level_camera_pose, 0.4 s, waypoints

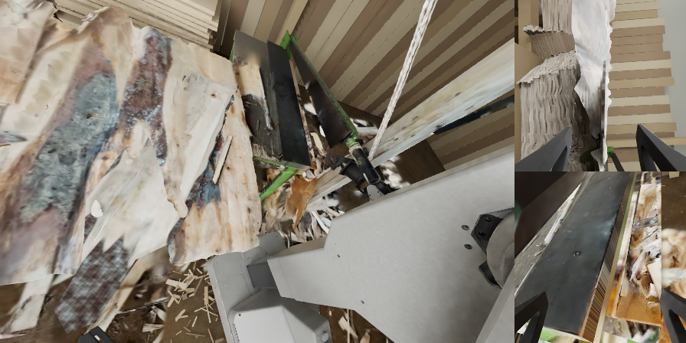R 564 475 467, -36 37 86, 92 30 26, 89. L -121 556 -96, -51 -2 86, 7 -100 3, 52. Camera 885, 33 79 51, 92 -38 0
R641619367464537586592530526089 L470639226449498586507400503052

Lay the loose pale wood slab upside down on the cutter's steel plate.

L463639238449497586508400501054
